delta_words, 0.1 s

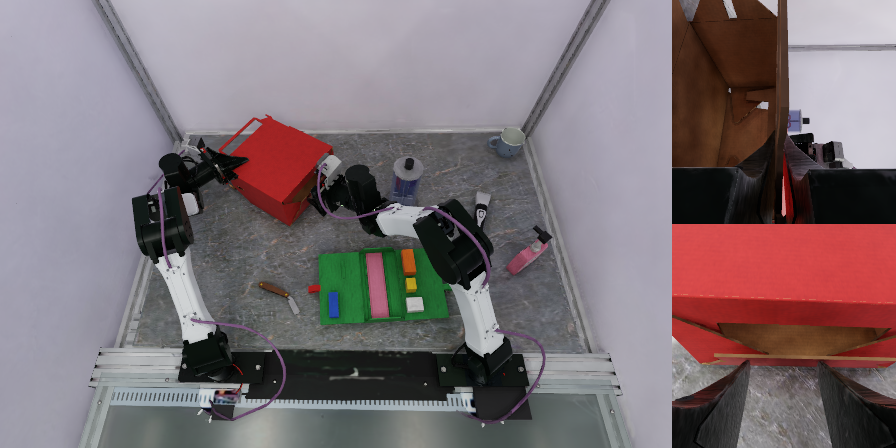R -88 876 603, -79 26 56, 57 -1 82, 55. L -293 845 697, 76 1 65, 2 -100 -1, 2. Camera 970, -3 87 50, 100 4 0

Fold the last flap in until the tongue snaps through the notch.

R left 21 down 22 away 14 tipleft 2 open 1 L right 1 near 1 cw 1 close 2
